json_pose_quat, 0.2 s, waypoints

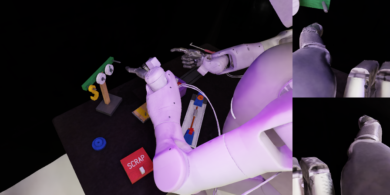R 547 -71 200, 46 87 17, -74 26 62, 94, tips -69 -40 198, -70 -149 198, -28 -77 100, -9 -79 93, 10 -87 83. L 593 161 208, 98 12 17, 19 -84 -51, 95, tips -66 44 197, -67 156 197, -23 75 103, -3 77 97, 16 85 87. Camera 59 525 703, 52 -42 -75, -63 -78 -1
{"right": {"position": [0.547, -0.071, 0.200], "rotation": [0.487, -0.132, 0.629, 0.592], "gripper": 0.094, "thumb": [-0.069, -0.040, 0.198], "index": [-0.070, -0.149, 0.198], "middle": [-0.028, -0.077, 0.100], "ring": [-0.009, -0.079, 0.093], "little": [0.010, -0.087, 0.083]}, "left": {"position": [0.593, 0.161, 0.208], "rotation": [0.251, -0.628, 0.137, -0.724], "gripper": 0.095, "thumb": [-0.066, 0.044, 0.197], "index": [-0.067, 0.156, 0.197], "middle": [-0.023, 0.075, 0.103], "ring": [-0.003, 0.077, 0.097], "little": [0.016, 0.085, 0.087]}}

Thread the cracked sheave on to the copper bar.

{"left": {"position": [0.592, 0.183, 0.216], "rotation": [0.188, -0.680, 0.019, -0.708]}}
